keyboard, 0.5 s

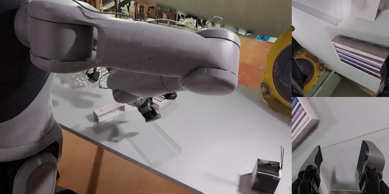R 26 573 720, 39 79 47, 19 43 -88, 59. L -97 552 873, 47 80 -38, -43 58 69, 120. Camera 665, 0 57 82, 100 0 0

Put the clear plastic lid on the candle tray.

R> d16 r1 s64 k2 q12 l7 L> d12 f7 s45 i2 e2 l1
